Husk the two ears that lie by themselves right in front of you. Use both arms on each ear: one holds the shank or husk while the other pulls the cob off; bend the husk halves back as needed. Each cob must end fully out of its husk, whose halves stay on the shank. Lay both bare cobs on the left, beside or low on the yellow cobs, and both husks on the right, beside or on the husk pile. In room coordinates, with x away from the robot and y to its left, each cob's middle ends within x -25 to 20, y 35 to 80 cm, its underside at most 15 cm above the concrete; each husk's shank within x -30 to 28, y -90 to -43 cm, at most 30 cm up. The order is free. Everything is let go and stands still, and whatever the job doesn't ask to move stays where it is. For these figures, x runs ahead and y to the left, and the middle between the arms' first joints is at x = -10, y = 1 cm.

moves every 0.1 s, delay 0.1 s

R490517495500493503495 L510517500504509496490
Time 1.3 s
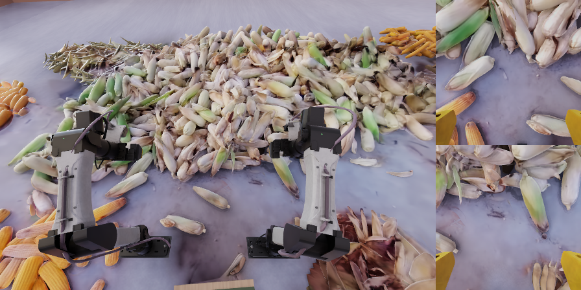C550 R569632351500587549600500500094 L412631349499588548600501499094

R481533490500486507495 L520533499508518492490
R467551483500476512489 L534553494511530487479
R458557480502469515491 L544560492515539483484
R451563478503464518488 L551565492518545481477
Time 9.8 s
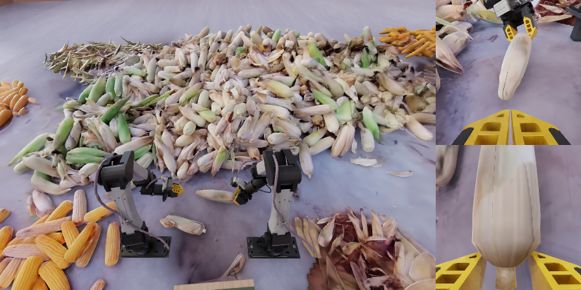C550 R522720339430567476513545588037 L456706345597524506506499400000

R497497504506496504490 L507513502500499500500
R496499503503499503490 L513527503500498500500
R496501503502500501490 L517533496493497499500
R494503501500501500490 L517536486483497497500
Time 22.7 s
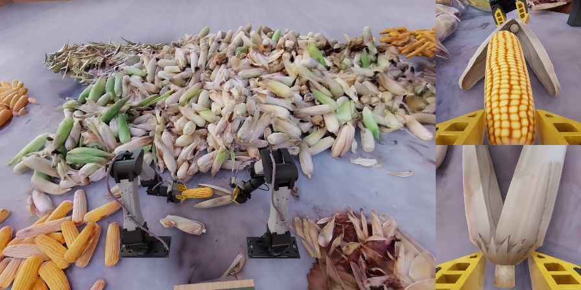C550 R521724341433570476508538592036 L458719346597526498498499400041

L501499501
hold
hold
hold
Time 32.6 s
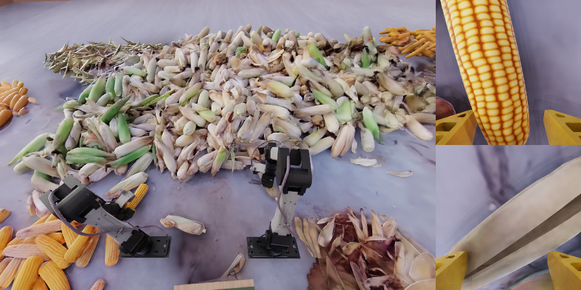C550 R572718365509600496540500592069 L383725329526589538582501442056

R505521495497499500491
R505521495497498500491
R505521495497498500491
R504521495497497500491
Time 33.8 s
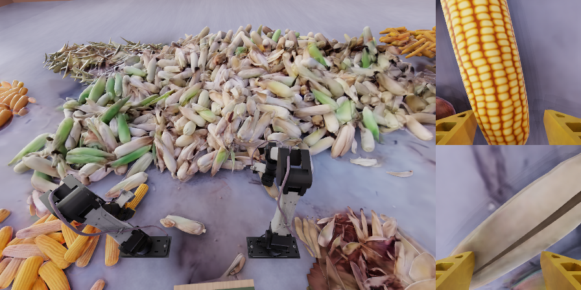C550 R572718365509600497544499590057 L383725329526589538582501442056

R505522495496494500506
R504522495496494501500
R504522495496495501500
R504522495496495500500
R505522495496495500500
R504522495496495500500
R504522495496495501500
R504522495496495501500
R504522495496494500500
R504522495496494500500
R504522495496495501500
R504522495496495501500
R500500500500500500500
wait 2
R502502500
R502502500500499500506
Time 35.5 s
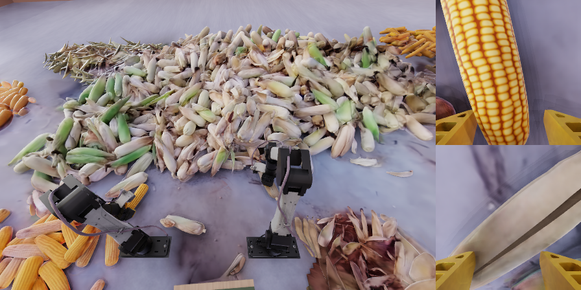C550 R572718365509600497545499589056 L383725329526589538582501442056

R502491500500499500514
R502480499500499500507
R504478496505505504507
R506475498511512507500
R506480489516522512508
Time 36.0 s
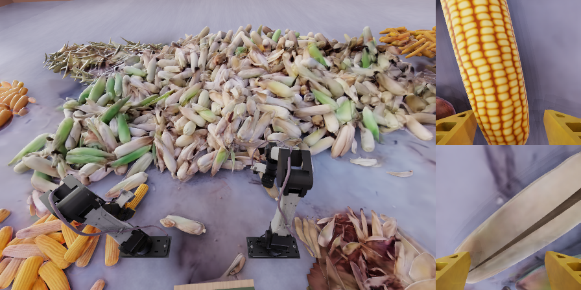C550 R572715362508600496545500589067 L383725329526589538582501442056

R506487483519530517506
R504491477520534520509
R502491477520536522507
R500491479520535523509
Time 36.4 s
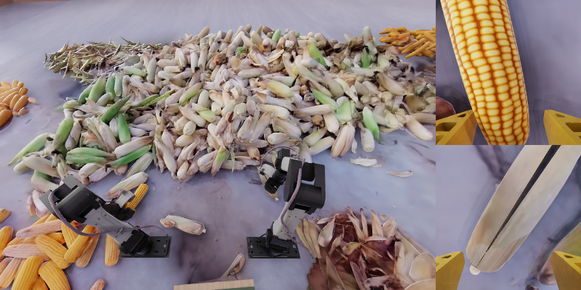C550 R576712355498599515569491572078 L383725329526589538582501442056

R500490481520534524506
R498491485517529522506
R497491489514524519500
R496491498510514513500
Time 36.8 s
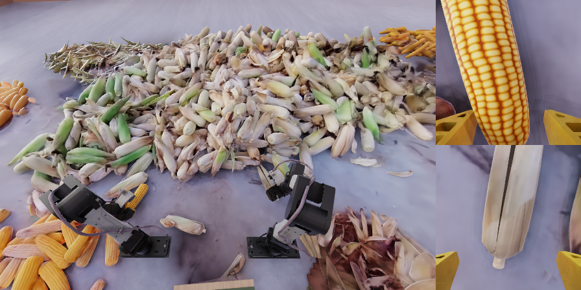C550 R578712346489593535590495543087 L383724329526589538582501442056

R496492503507508509500
R498492506506504506500
R499493506505503504500
R501493505504502503500
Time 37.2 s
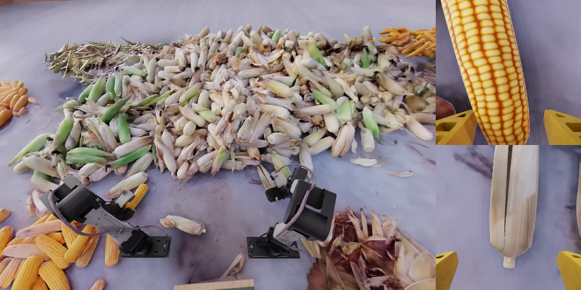C550 R576711345485591540594500535088 L383724329526589538582501442056

R501493506504502502500
R501494505503501502500
R501496504
R501497503
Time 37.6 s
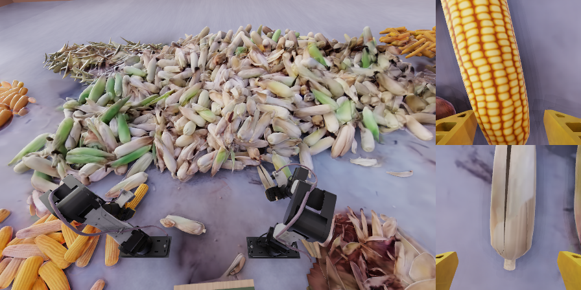C550 R576710346484589542594501534088 L383724329526589538582501442056

R501498502
R502498502
R502498502
R502498502
R502498502
R501498502
R501498502
R501499501
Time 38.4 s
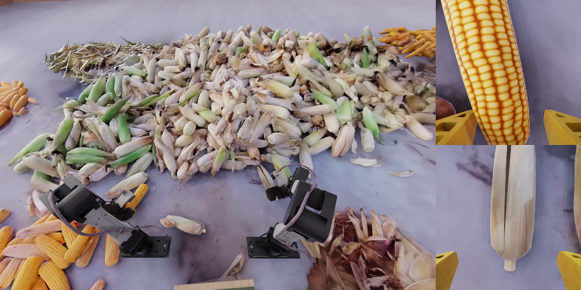C550 R576710346483589543594502534088 L383724329526589538582501442056

hold
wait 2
R500510506500502499500
R500520511500504499500
R498529510498505501500
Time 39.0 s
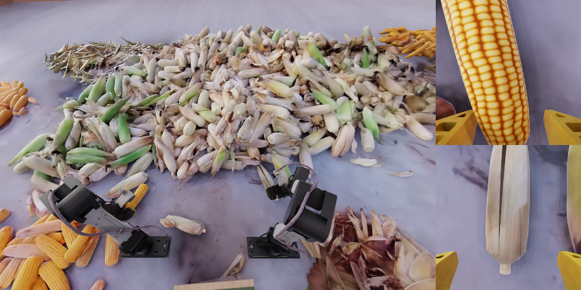C550 R578709349485587546594498533088 L383724329526589538582501442056

R493536502494504502500
R491536500494503502500
R490536499493502502500
R490535497493502502500
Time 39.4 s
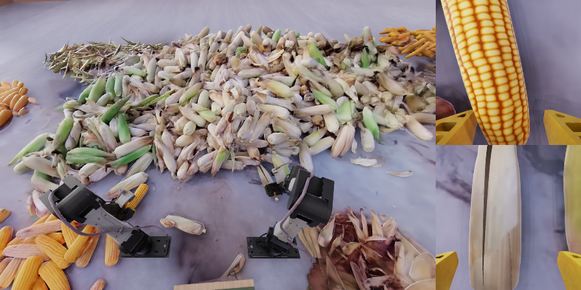C550 R578716355486586549595498531088 L383724329526589538582501442056

R491533497494501501500
R494523496495501501500
R495516493495501501500
R497510494496501500460
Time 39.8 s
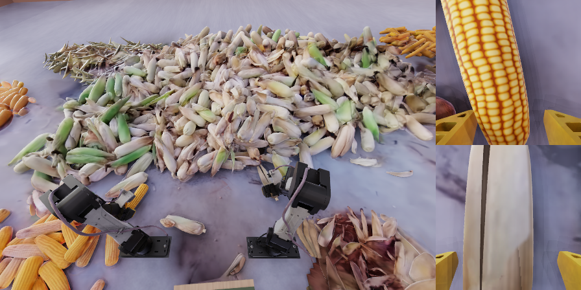C550 R576723356485587547595500530088 L383724329526589538582501442056

R497509494496501500460
R497509494496501500460
R498509495497501500460
R498508495497501500460
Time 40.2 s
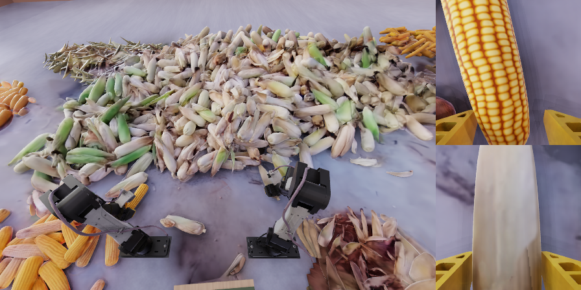C550 R576724356485588546595500530055 L383724329526589538582501442056

R497508495497501500460
R498508495
R497508495
R497508495
R498508495
R497508495
R497508495
R497508495
R498508495
R498508495
R497508495
R497508495
R497507495
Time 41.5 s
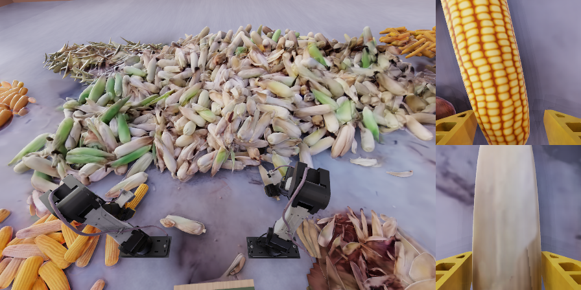C550 R576724356486588546596501529055 L383724329526589538582501442056

R497507495
R498491492500499500490
R499474489503499501490
R504455487507501502490
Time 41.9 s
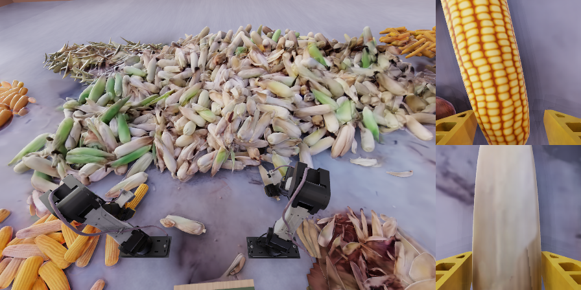C550 R576723355485588545596501529055 L383724329526589538582501442056

R510442490513503502490
R525440490517510503490
R536442489520515505490
R553461493514523504490
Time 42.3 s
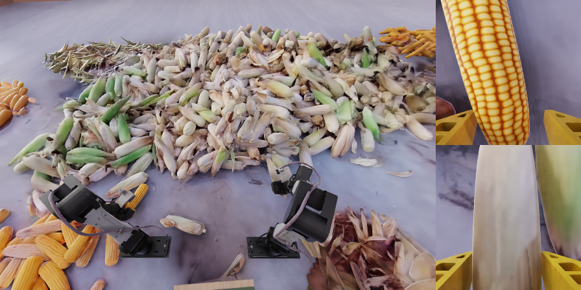C550 R584704353491581558598498518055 L383724329526589538582501442056

R562478498507528504490
R572490505502532504490
R581494509500535503490
R585501510499538502490
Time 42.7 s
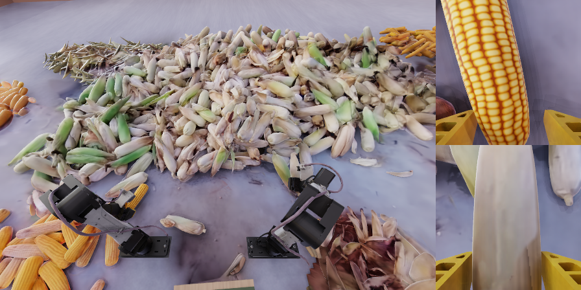C550 R605697353508576564599500488055 L383724329526589538582501442056

R586506511498540501490
R582515513495533503490
R578521515492526505490
R573528519491519505490
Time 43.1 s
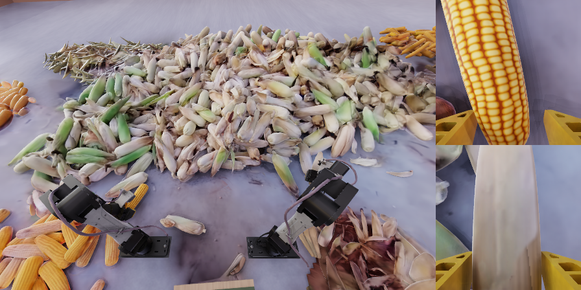C550 R631700359527579556590501456055 L383724329526589538582501442056

R567532522491515505490
R560533522491512504490
R556533521492511504490
R542529513494509502490
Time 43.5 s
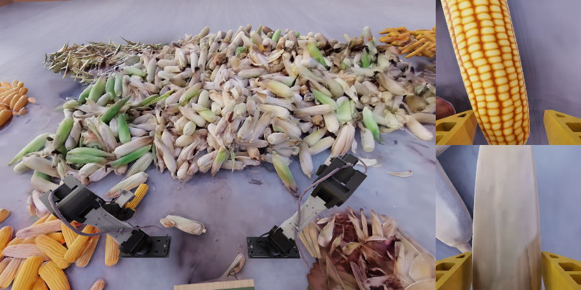C550 R652711369527586543582502443055 L383724329526589538582501442056

R530527506495507501490
R516525498496505501490
R511524496497504501490
R507517495498503500490
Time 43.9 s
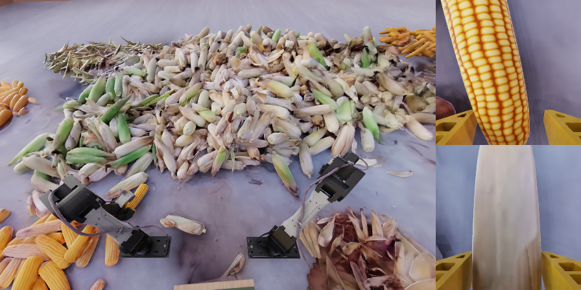C550 R660720372527589538579502439055 L383724329526589538582501442056

R507509496
R508502497499502499522
R507501496499502499522
R506502496499501499519
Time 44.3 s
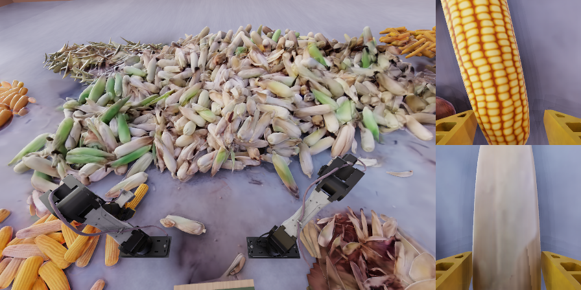C550 R660723373527589537579502439066 L383724329526589538582501442056

R504505494
R503504495
R502504496
R501503498
